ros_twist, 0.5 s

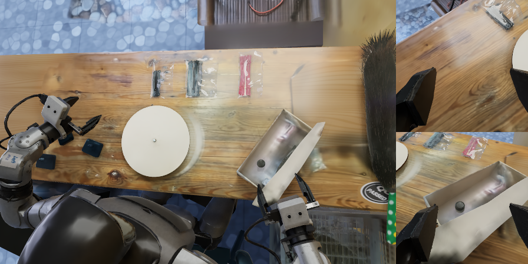R 210 -231 108, 67 57 -48, 66 -75 2, 80. L 195 303 111, 75 -11 -65, -23 -97 -11, 80. Camera 221 -146 708, 5 22 -97, 39 -90 -19

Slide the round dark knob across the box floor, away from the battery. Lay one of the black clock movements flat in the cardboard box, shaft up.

right_twist: {linear: {x: 0.028, y: 0.027, z: -0.001}, angular: {x: -0.14, y: 0.11, z: 0.21}}
right_gripper: {position: 0.080}
left_twist: {linear: {x: -0.022, y: 0.009, z: -0.042}, angular: {x: 0.06, y: -0.01, z: 0.05}}
left_gripper: {position: 0.080}
